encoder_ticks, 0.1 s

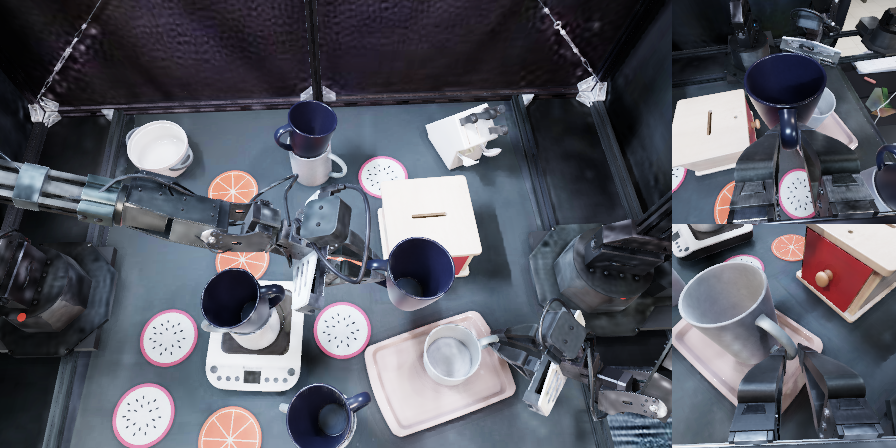R joints 76 0 57 -55 74 147, -114 -265 84, 48 69 -54, 82 -57 1, 9. L joints -4 4 18 -20 5 21, -49 -79 232, -11 -88 -46, -99 12 0, 10. Camera -285 -27 839, 45 0 -89, -3 -100 -2
2914,2044,2691,1422,2888,3723,9,2001,2095,2257,1818,2104,2287,10

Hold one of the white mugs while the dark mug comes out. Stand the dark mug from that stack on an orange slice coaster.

2900,2016,2675,1409,2911,3694,0,2024,2055,2345,1815,2054,2277,0
